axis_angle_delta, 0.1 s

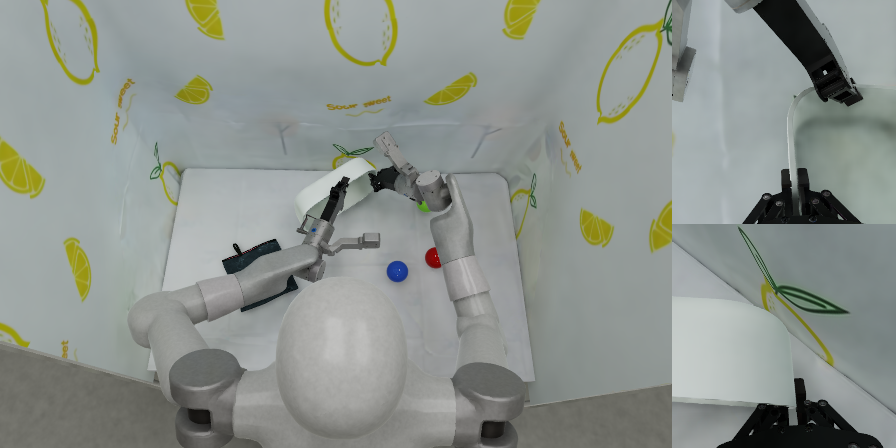R 621 -60 122, 53 51 -67, 70 -71 1, 6. L 560 19 187, 94 -34 -5, -8 -7 -99, 5. Camera -43 8 1288, 40 2 -92, 5 -100 -1

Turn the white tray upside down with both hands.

right position: -0.6 -0.6 -1.4; rotation: 0.61 -0.74 -0.28 9.0; gripper: 0.0
left position: -1.0 -0.9 -1.5; rotation: 0.61 -0.74 -0.29 9.0; gripper: 0.0
